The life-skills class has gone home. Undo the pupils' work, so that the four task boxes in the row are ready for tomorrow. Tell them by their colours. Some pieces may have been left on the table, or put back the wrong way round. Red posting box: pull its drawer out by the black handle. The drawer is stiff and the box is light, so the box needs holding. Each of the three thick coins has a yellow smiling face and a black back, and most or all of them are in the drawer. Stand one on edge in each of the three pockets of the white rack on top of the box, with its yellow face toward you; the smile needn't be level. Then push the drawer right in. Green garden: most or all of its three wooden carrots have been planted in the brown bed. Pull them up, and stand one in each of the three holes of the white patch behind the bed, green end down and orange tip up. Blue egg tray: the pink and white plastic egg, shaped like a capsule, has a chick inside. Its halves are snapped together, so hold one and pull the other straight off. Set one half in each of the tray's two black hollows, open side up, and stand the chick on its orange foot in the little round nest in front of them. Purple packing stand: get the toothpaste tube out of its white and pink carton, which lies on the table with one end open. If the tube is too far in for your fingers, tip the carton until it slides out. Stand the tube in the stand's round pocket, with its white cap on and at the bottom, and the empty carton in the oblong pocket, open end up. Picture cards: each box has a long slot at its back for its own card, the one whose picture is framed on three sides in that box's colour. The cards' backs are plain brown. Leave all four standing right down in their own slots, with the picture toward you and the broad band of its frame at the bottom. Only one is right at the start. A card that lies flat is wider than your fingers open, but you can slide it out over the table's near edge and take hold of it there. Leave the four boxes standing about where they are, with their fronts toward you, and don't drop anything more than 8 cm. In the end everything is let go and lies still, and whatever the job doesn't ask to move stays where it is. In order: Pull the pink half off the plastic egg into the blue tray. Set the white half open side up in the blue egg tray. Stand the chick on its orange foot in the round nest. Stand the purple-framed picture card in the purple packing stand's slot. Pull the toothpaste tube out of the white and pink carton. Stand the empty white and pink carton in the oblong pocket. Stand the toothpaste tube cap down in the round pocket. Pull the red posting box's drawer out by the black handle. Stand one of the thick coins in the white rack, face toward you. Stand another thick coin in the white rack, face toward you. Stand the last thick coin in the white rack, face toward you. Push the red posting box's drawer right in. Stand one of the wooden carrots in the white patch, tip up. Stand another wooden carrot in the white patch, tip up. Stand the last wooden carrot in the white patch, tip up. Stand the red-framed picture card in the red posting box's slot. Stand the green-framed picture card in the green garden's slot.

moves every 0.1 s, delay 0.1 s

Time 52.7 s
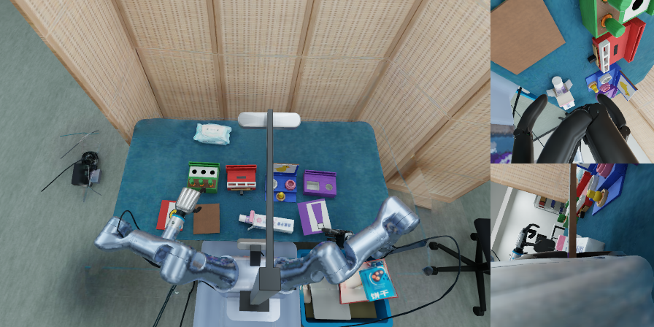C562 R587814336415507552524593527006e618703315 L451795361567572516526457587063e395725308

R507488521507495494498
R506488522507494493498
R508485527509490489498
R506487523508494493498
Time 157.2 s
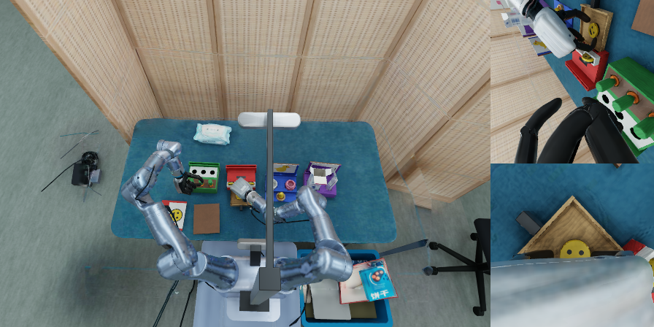C562 R493832380488598487428500570043e562739340 L449794381578545543451587497026e420696336

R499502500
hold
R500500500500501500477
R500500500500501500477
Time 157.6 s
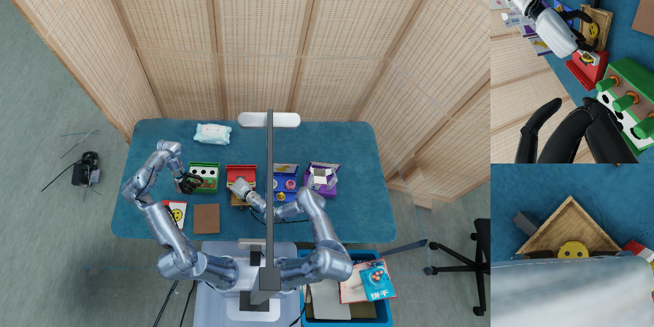C562 R493833381488598487429500570037e561739340 L449794381578545543451587497026e420696336

R499500500500500500491
R499500500500500500494
R500500500500500500494
R500500500500500500494
R500500500500500500504
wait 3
R500490500 L512500498
R500480500 L524499495
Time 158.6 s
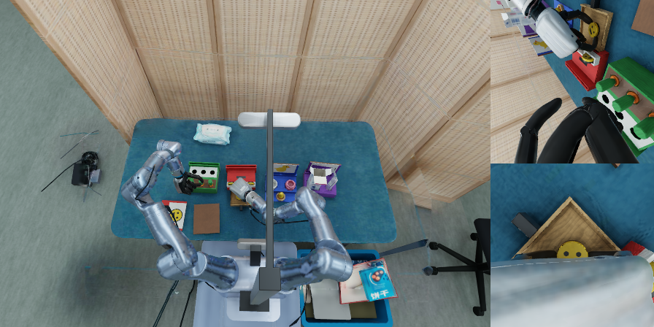C562 R492833380488598487428501570034e561739340 L450794381578545543451587497026e420696336

R501471503501501503500 L532499493
R502469502500501505500 L532499493
R503471502500501505500 L531499493
R505475502499502508500 L531499493
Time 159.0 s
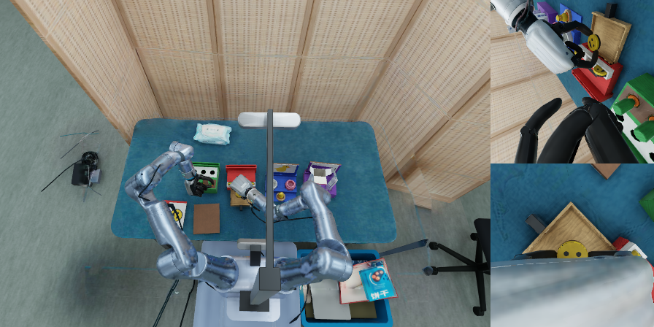C562 R492822380484598487429498570034e566732342 L463793378578545543452588497026e424693338

R506478501499503512500 L532500492
R507481502499503511500 L532500492
R506480501499502512500 L532502495499501500505e513505507
R506480501499502512500 L530504497e513508508
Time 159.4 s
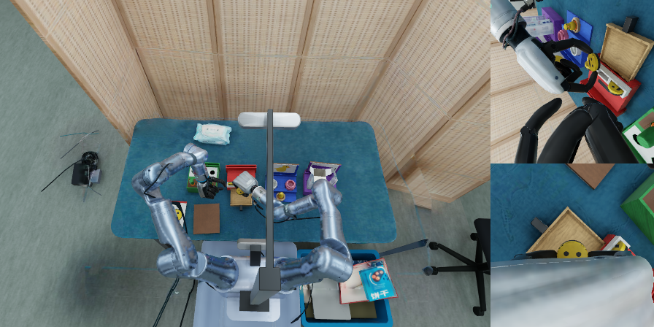C562 R494813380468594486433488573034e575730342 L477793376578545543452588497026e429691340

R506483501500502510500 L527503497
R503489501500501506500 L516502498
R504489501500501506500 L511503502
R504487501499501508500 L509505504
